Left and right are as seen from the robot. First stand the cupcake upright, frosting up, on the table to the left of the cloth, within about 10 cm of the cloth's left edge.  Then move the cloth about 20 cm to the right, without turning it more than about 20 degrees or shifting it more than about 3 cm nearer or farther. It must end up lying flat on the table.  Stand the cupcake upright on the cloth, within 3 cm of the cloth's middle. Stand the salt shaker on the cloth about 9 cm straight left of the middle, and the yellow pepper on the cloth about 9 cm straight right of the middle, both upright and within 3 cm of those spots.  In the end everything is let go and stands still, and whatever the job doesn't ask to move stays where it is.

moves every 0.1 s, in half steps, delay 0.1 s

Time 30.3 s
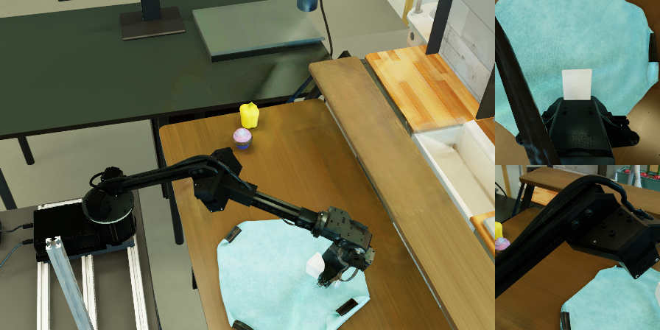C546 R544750414478595523429500430030

R500498504
R500498504
R500498504
R501498505
R501496505
R500498507
R500498504
R500498504
R501498505
R502498504
R501496505
R499498506
R495486513491500492490
R492472518480502483490
R488466525474502478490
R485466533471500474490
R483476534470500476490
R483482534472500477490
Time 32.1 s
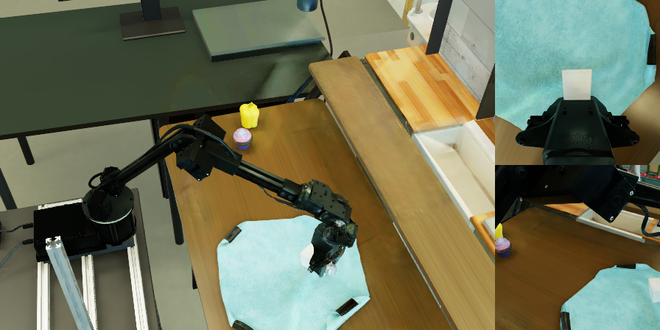C546 R541746418495600502426497433030

R484486532473500475490
R482488531471500474490
R483488534471500474490
R484490535472498477490
R485490533472498477490
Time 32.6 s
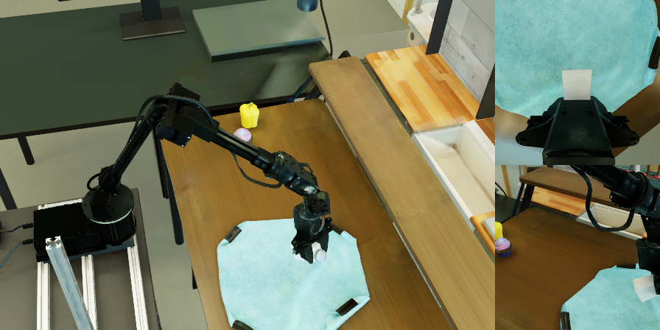C546 R537744423515595474422495437030

R485492533473498475490
R484494535473496475490
R482494536474496478490
R483496534474498478490
R483496534472498477490
